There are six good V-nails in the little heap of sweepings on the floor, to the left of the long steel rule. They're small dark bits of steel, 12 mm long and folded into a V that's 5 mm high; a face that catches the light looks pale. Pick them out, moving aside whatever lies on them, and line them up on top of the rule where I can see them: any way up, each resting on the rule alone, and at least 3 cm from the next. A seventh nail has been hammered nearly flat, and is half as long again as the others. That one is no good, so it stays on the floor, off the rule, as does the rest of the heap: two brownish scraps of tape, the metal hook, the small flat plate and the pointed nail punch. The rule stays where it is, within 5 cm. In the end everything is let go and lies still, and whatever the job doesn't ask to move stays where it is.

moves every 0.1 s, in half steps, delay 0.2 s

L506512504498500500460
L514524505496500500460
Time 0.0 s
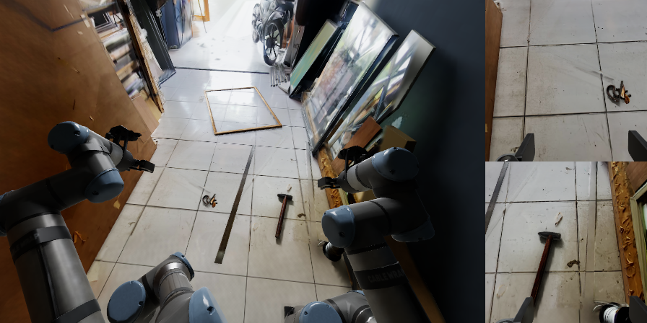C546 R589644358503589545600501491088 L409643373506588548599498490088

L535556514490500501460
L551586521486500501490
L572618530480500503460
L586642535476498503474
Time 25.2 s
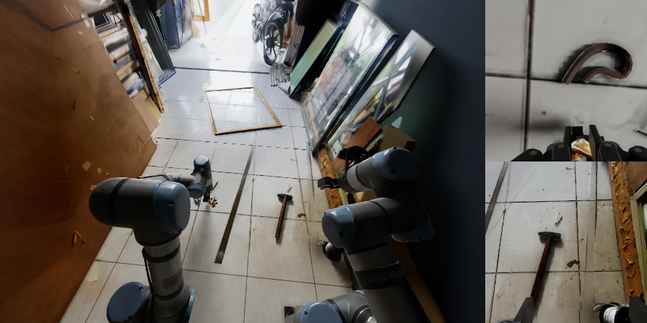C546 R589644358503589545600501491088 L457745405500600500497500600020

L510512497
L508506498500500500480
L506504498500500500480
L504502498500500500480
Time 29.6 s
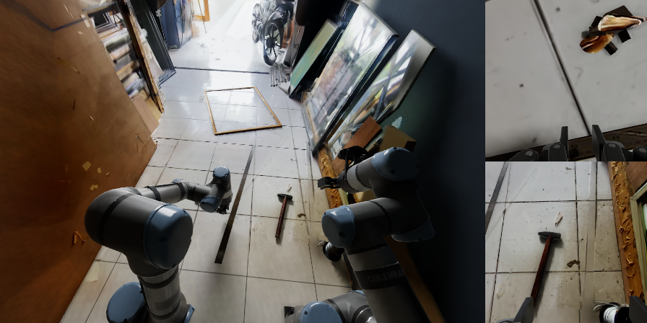C546 R589644358503589545600501491088 L483739388504600501554497584026

L403490558508660492500
L407490558508656492500
L409490558508652492500
L423492549506628492500
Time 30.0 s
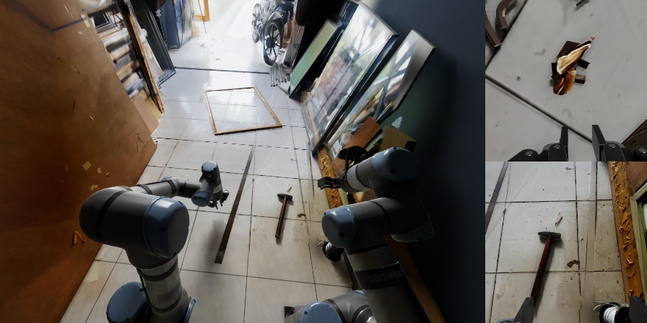C546 R589644358503589545600501491088 L473738395508600500592493539026

L436494538504604494500
L457496525504570496500
L473498516502542498500
L486498507502522498500
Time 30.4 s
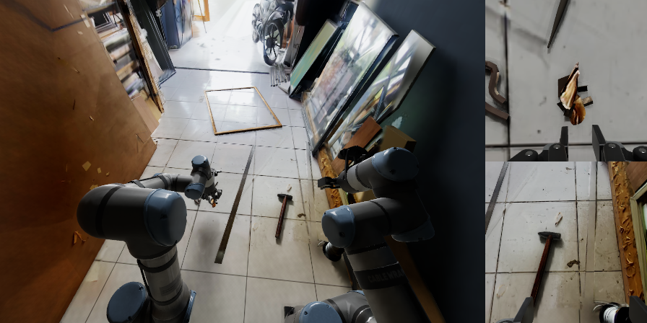C546 R589644358503589545600501491088 L464737400510599498599490489026

L494500502500510498500
hold
hold
hold
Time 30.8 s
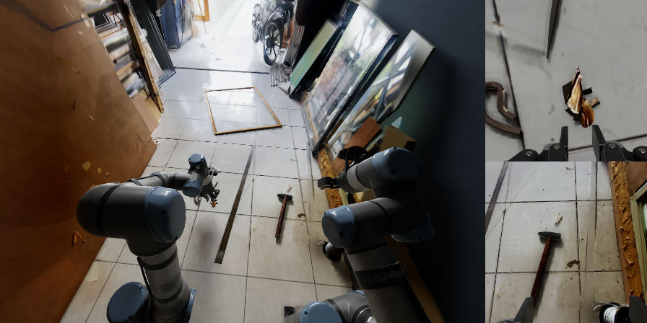C546 R589644358503589545600501491088 L462736401511599498597489480026

hold
hold
hold
L503512512500502502500
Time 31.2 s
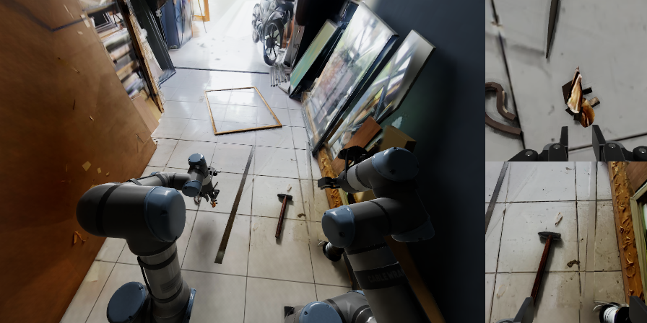C546 R589644358503589545600501491088 L462737401511599497597488480026

L508522526500504502500
L510540535500506502500
L513554543500508500500
L510556535500506500500
L507554524
L505540514
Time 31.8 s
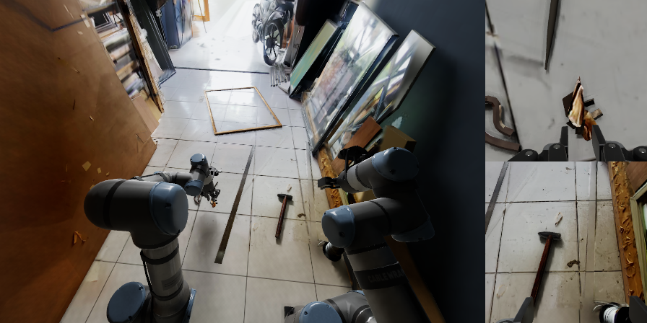C546 R589644358503589545600501491088 L463742405511599497597489478026

L504528506
L502516504502502500475
L502510502502502500475
L502506500500502500475
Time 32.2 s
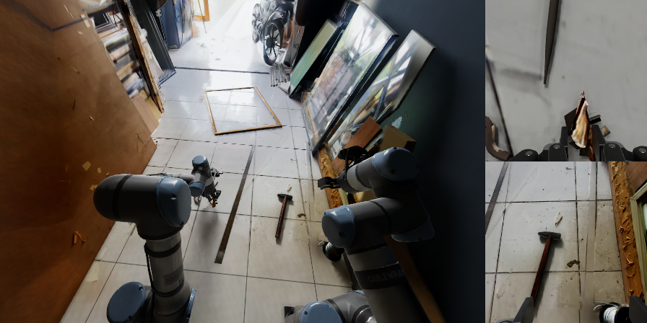C546 R589644358503589545600501491088 L464746407511599497597489477026

L502504498
L502502498500500500483
L502502498500500500483
L502502498500500500484
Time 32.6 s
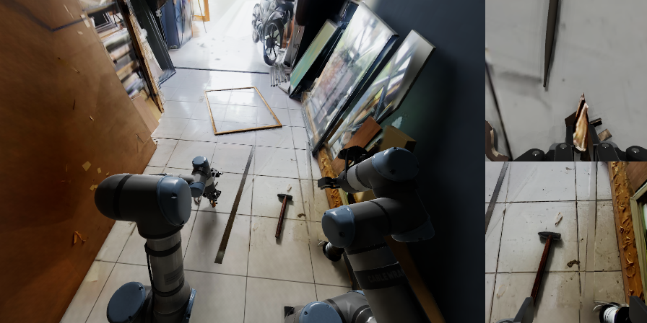C546 R589644358503589545600501491088 L464747407511599497596489476017

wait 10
L500484496
L500468496
L513456521500500504490
L527446550503500510490
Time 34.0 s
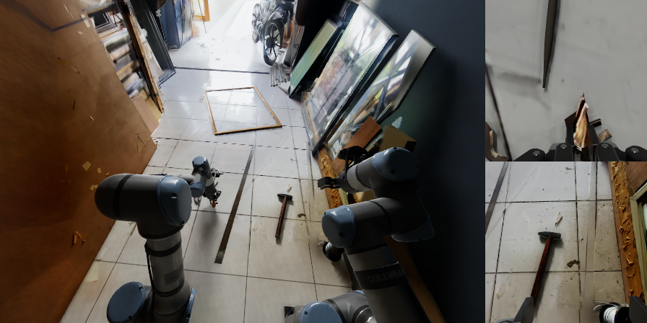C546 R589644358503589545600501491088 L464746407511599497596489476016

L545458587505500516490
L561474617505500522490
L556504605505500520490
L547528585503500516490
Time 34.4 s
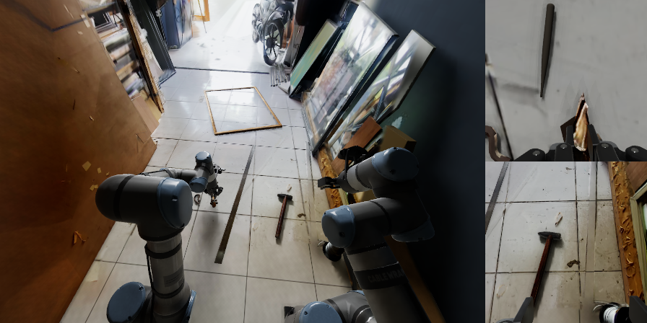C546 R589644358503589545600501491088 L467741414507600498597493476016

L531538556503500510490
L518540533
L509530517502500504514
L503520510500500502512
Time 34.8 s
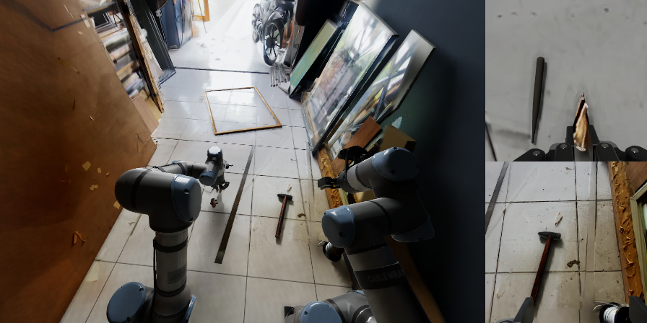C546 R589644358503589545600501491088 L473744423501600499597499476016

L500510504500500502512
L500504502500500500512
hold
hold
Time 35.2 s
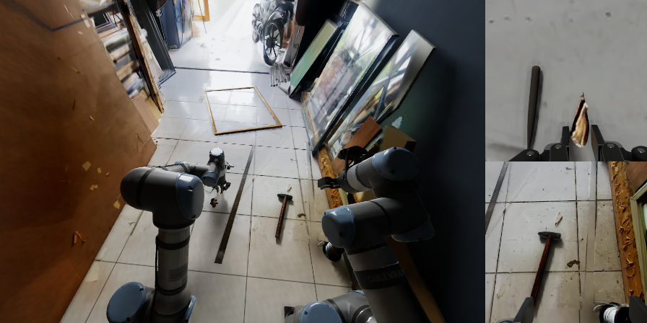C546 R589644358503589545600501491088 L473747424500600499597500476028

hold
L500486502
L500474502
L489450477500496500500
L479430453502490500500
L461426410502484500500
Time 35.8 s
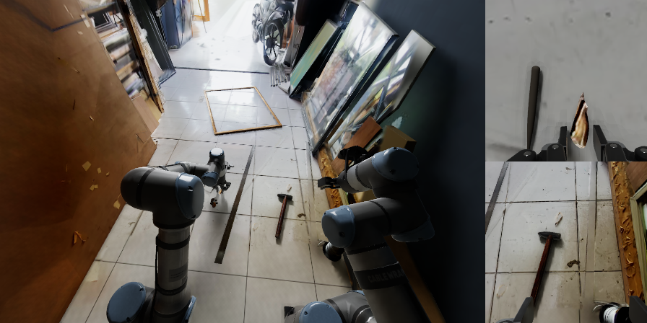C546 R589644358503589545600501491088 L473746424500600499597500476028

L446430375500478500500
L439438357500476500500
L437446352500474500500
L448458375500478500500
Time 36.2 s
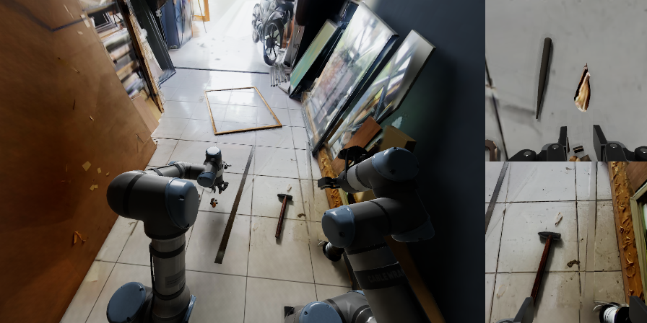C546 R589644358503589545600501491088 L469737413500600499598500482028

L458468400500482500500
L472480434500488500500
L483488459500494500500
L491492479
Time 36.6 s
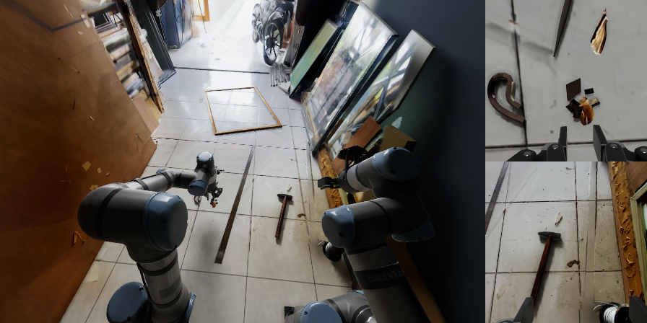C546 R589644358503589545600501491088 L463732399500600499600500491028

L495496488
L498496494
L498498498
hold
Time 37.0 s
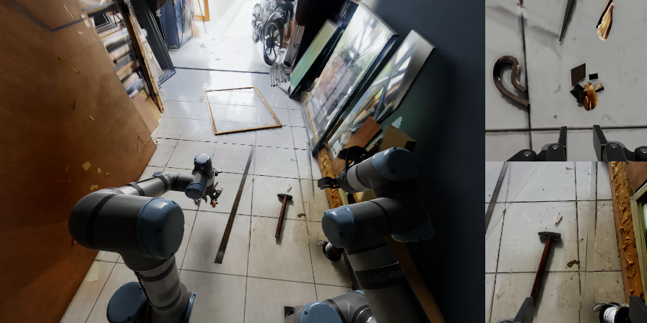C546 R589644358503589545600501491088 L462732396500600499600500492028

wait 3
L507506512500498500500
L511512521
L527528550500494500500
L541544576500490500500
L543548584500490500493
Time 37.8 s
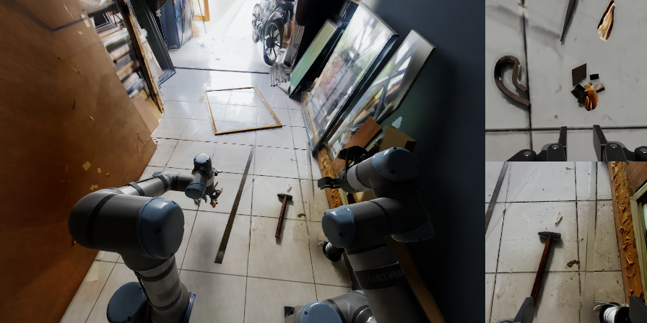C546 R589644358503589545600501491088 L462732397500600499600500493028

L543550582500490500493
L534546560500494500493
L522544541
L516546525
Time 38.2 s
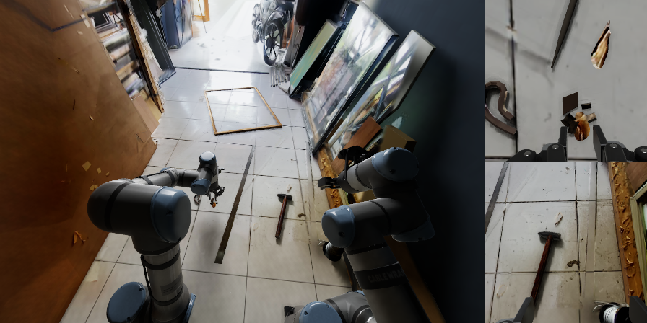C546 R589644358503589545600501491088 L467738407500600499600500497022

L509548513
L506546508
L504544504
L502534500
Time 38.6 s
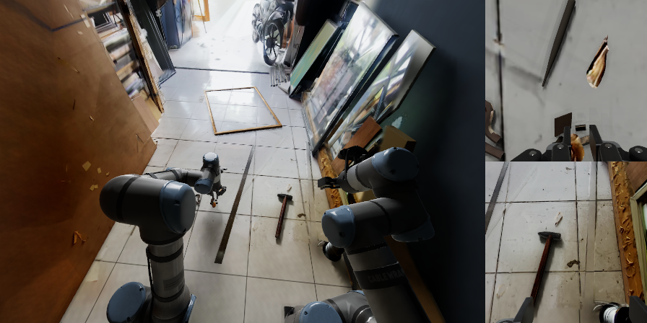C546 R589644358503589545600501491088 L468743410500600499600500498021

L502526498
L502518498500500500479
L502512500500500500479
L502508500500500500479
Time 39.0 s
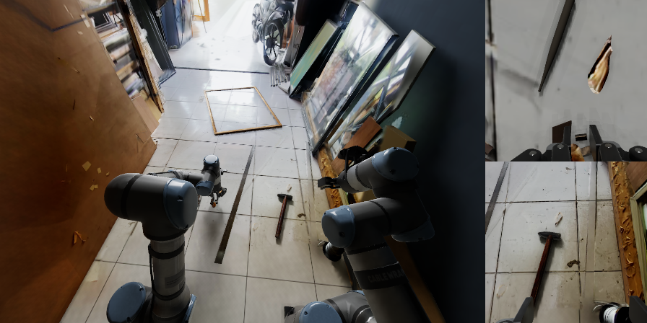C546 R589644358503589545600501491088 L468746410500600500600500498021

L502506500
L502504500500500500490
L502504498500500500490
L502504498500500500490
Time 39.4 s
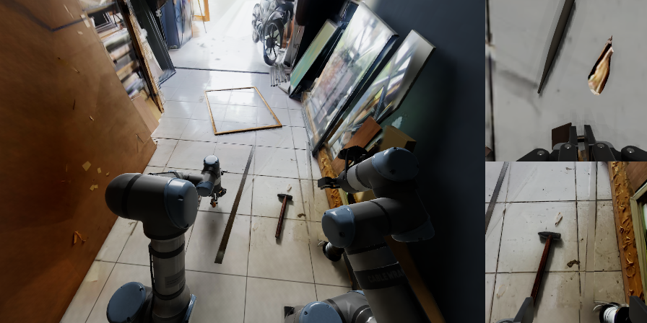C546 R589644358503589545600501491088 L468747410500600500600500498011

L502504496
L500504496
L500504496
L500504496
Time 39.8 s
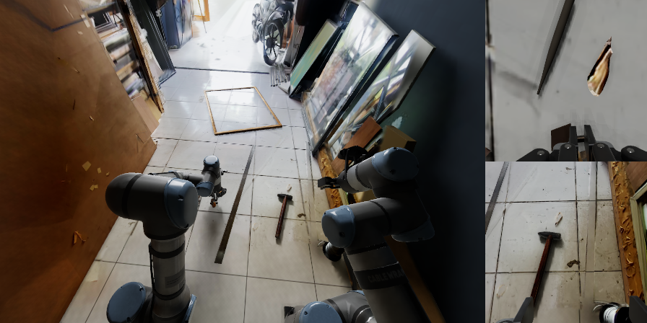C546 R589644358503589545600501491088 L469747410500600501600500498011

L500504496
L500504496
L500504496
L500504496
L500504496
L500504496
L500488496
L500474496
L519458485
L537444480
L582452459
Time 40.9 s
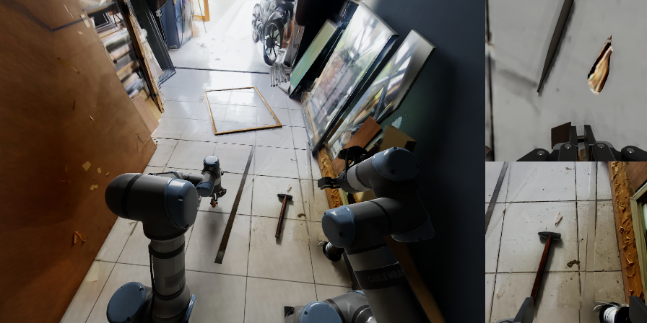C546 R589644358503589545600501491088 L468746410500600500600500498011

L621468439
L644482425
L655492418
L630510430
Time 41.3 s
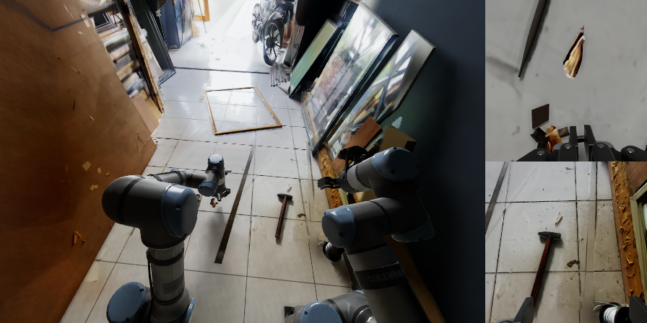C546 R589644358503589545600501491088 L479741404500600500600500498011

L601524446
L564532464
L537536480
L519528489500500500514
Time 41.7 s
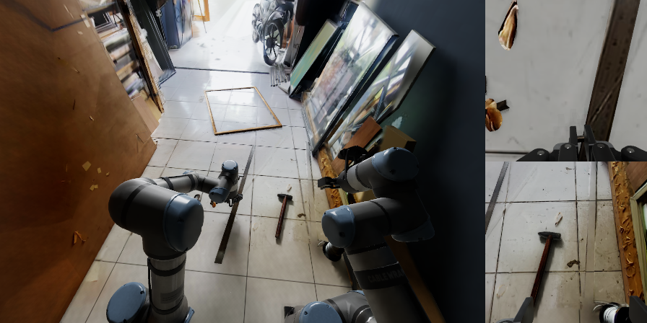C546 R589644358503589545600501491088 L494742397500600500600500498011

L510520495500500500510
L504512498500500500510
L502506498500500500510
hold
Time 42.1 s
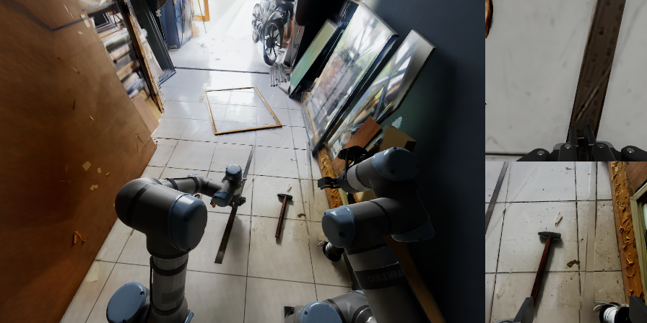C546 R589644358503589545600501491088 L496746395500600500600500498020

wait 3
L500484500
L498468500
L456454505500502500500
L415442513500504500500
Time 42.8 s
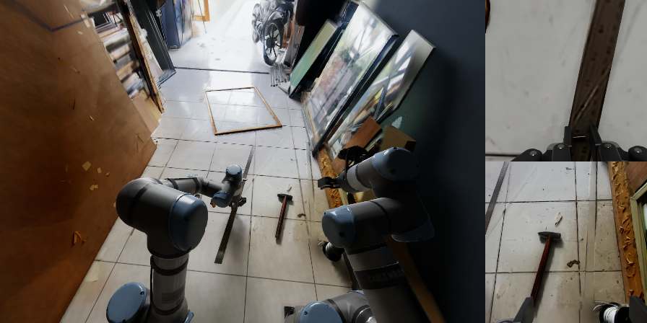C546 R589644358503589545600501491088 L496746395500600500600500498020

L371446518500508500500
L339456520500510500500
L353468517500508500500
L373476514500508500500
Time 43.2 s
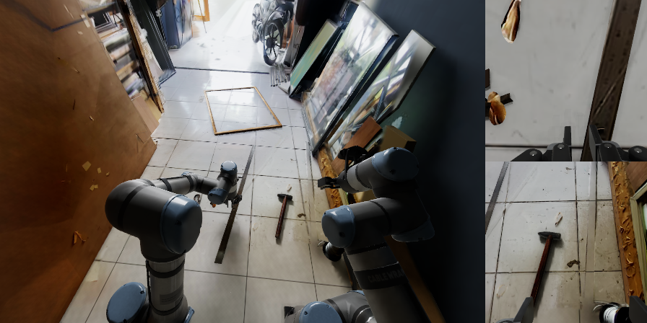C546 R589644358503589545600501491088 L488740396500600500600500496020

L414484509
L446490505
L470494504
L484496503
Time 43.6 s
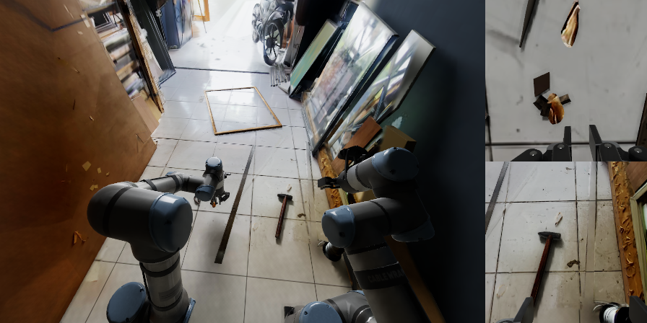C546 R589644358503589545600501491088 L472737398500600499600500493020

L492496502
L496496500
L498496500
hold
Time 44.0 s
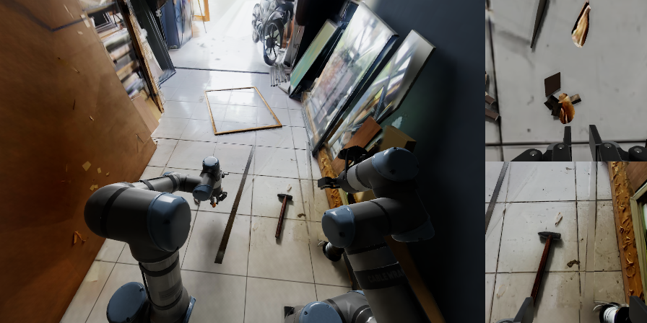C546 R589644358503589545600501491088 L470737398500600499600500492020

hold
hold
hold
hold
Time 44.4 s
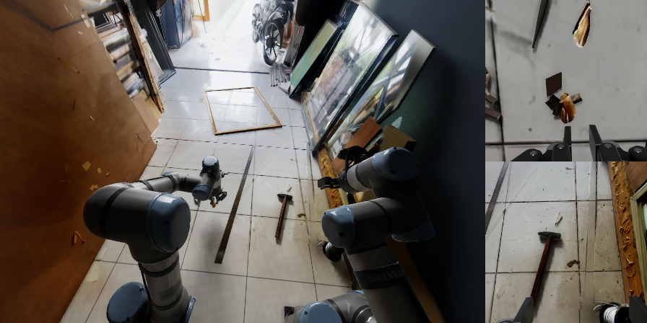C546 R589644358503589545600501491088 L470737398500600500600500492020

L501508516
L502516530
L504532560
L505546584
L505554576
L504560560
L502552532
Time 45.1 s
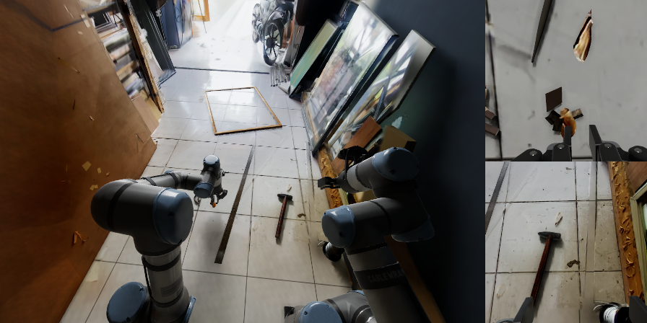C546 R589644358503589545600501491088 L470739404500600500600500492020

L501544510
L499530490
L499520476
L498512468
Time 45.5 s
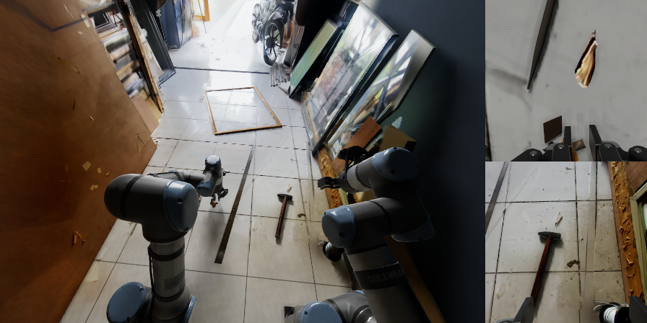C546 R589644358503589545600501491088 L471746409500600500600500492020

L498508466
L498502474
L499502480
L501502486500500500480
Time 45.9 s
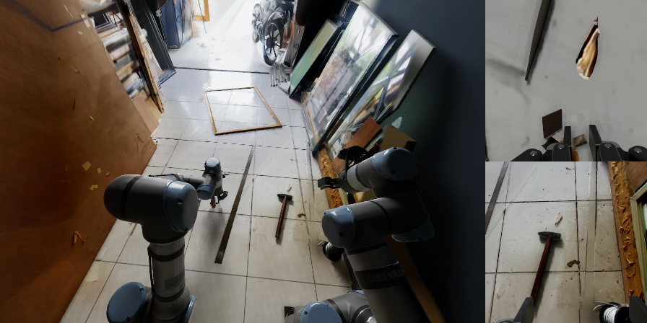C546 R589644358503589545600501491088 L470747405500600500600500492020

L502502492500500500480
L502502494500500500480
L502502496
L502502498500500500489
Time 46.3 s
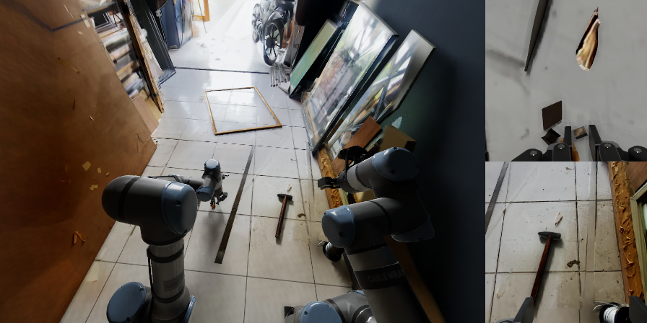C546 R589644358503589545600501491088 L470747404500600500600500492012

L502502498500500500489
L502502498500500500489
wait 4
L500488498
L500474498
L520458501
L538444504
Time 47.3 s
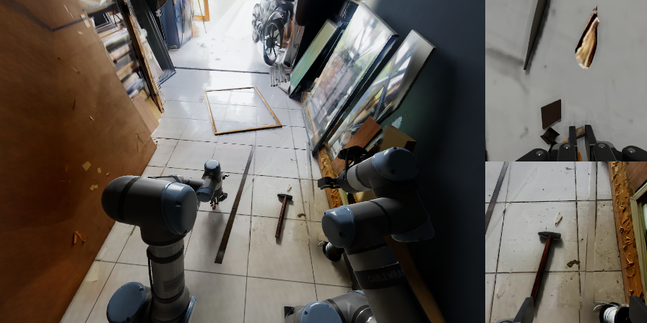C546 R589644358503589545600501491088 L470747403500600500600500492012

L587456509
L627470512
L653486513
L665500512
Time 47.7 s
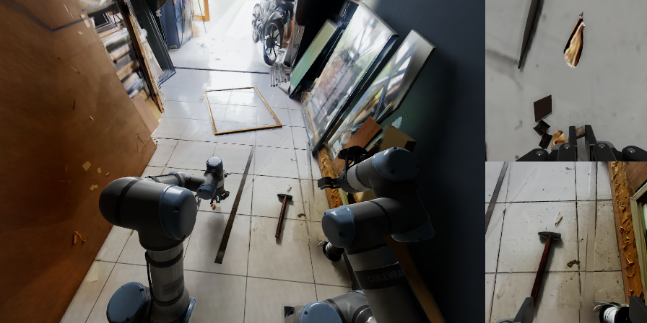C546 R589644358503589545600501491088 L476741404500600500600500492012

L637516510
L605530508
L566536504
L538538504
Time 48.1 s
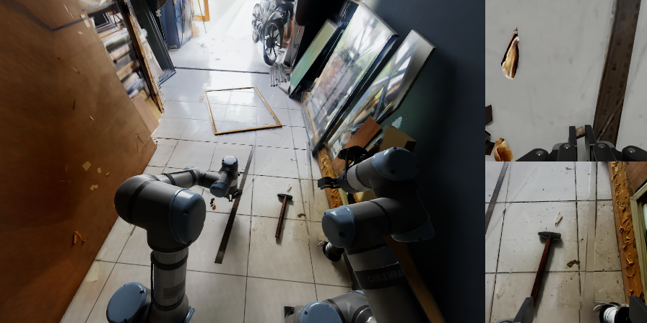C546 R589644358503589545600501491088 L494742405500600500600500492012

L520528503500500500514
L510520503500500500511
L504512504500500500511
L502506502500500500511
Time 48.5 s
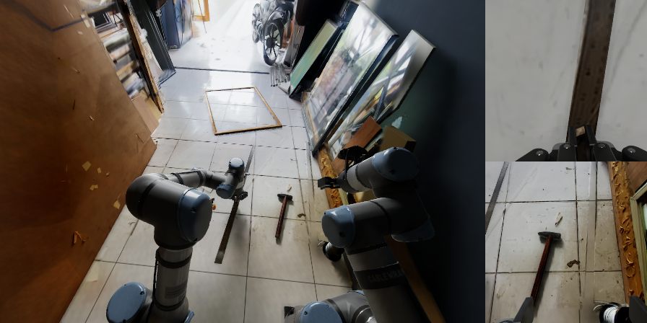C546 R589644358503589545600501491088 L499746405500600500600500492012

L502504502
hold
hold
hold
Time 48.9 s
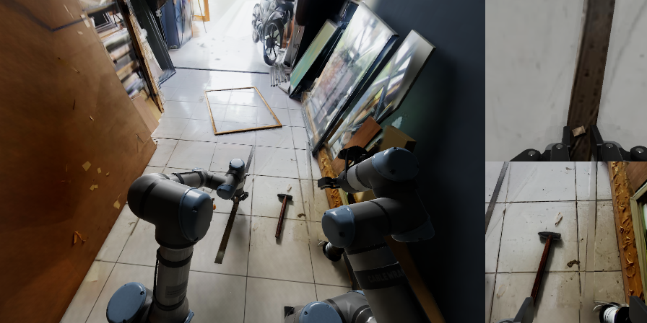C546 R589644358503589545600501491088 L499746406500600500600500492023

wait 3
L498486500
L498472500
L465452492500490500500
L433432484500480500500
L388430473500466500500
L351434463500456500500
L335442458500450500500
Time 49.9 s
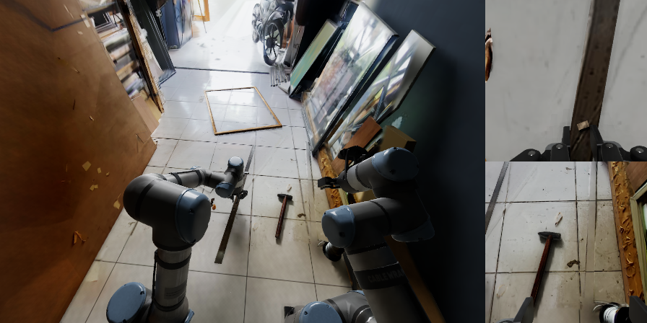C546 R589644358503589545600501491088 L495741405500600500600500497023

L329450456500448500500
L355460461500456500500
L384470467500466500500
L422480477500478500500
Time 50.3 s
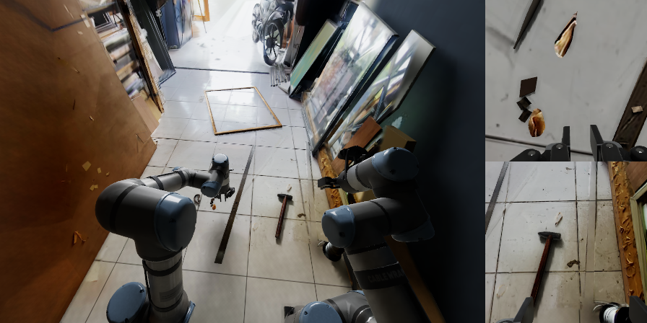C546 R589644358503589545600501491088 L475734400500600500598500517023

L453488485500486500500
L475494491500492500500
L488496495
L494498496
